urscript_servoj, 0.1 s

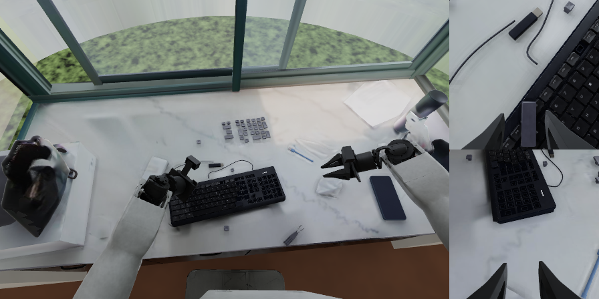R joints -3 -46 16 86 -8 5 77, 473 -286 131, -1 79 -61, 100 1 0, 28. L joints -14 23 -11 -108 -11 51 36, 450 178 73, 42 -34 -84, -62 -78 0, 37. Torso joints -206. Base. Head 0 61. Camera 162 58 826, 49 0 -87, 1 -100 0
servoj([-0.0467, -0.8028, 0.2802, 1.4960, -0.1465, 0.0920, 1.3396]) # right
rq_move(174) # right
servoj([-0.2411, 0.3993, -0.1933, -1.8854, -0.1969, 0.8828, 0.6278]) # left
rq_move(150) # left
set_torso([-0.206])
set_base([0.000, 0.000, 0.0000])
set_head([0.0005, 1.0567])

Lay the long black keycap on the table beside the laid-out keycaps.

rq_move(175) # right
servoj([-0.2446, 0.3984, -0.1980, -1.8856, -0.1959, 0.8853, 0.6278]) # left
rq_move(148) # left
set_base([0.000, 0.000, 0.0001])
